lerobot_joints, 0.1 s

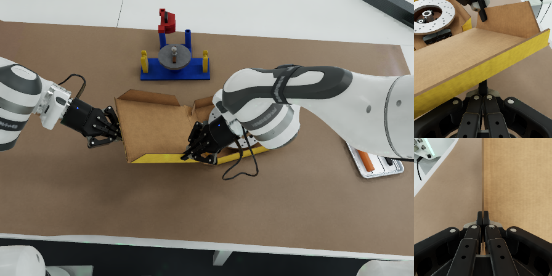R joints -17 8 58 -134 68 139 -123, 338 53 106, -25 72 -65, 94 34 1, 4. L joints 10 -9 -14 -148 -60 108 138, 372 219 119, -15 -80 -58, -98 19 0, 0. Camera -9 7 837, 49 -1 -87, 4 -100 4
{"right_j1.pos": -16.7, "right_j2.pos": 8.5, "right_j3.pos": 57.6, "right_j4.pos": -134.2, "right_j5.pos": 67.7, "right_j6.pos": 139.1, "right_j7.pos": -123.5, "right_grip.pos": 4, "left_j1.pos": 10.4, "left_j2.pos": -9.0, "left_j3.pos": -13.5, "left_j4.pos": -147.6, "left_j5.pos": -60.1, "left_j6.pos": 108.4, "left_j7.pos": 138.0, "left_grip.pos": 0}

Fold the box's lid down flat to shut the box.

{"right_j1.pos": -16.5, "right_j2.pos": 9.5, "right_j3.pos": 57.5, "right_j4.pos": -133.7, "right_j5.pos": 67.5, "right_j6.pos": 139.5, "right_j7.pos": -123.3, "right_grip.pos": 1, "left_j1.pos": 10.3, "left_j2.pos": -8.5, "left_j3.pos": -13.7, "left_j4.pos": -147.1, "left_j5.pos": -60.1, "left_j6.pos": 108.7, "left_j7.pos": 138.2, "left_grip.pos": 0}
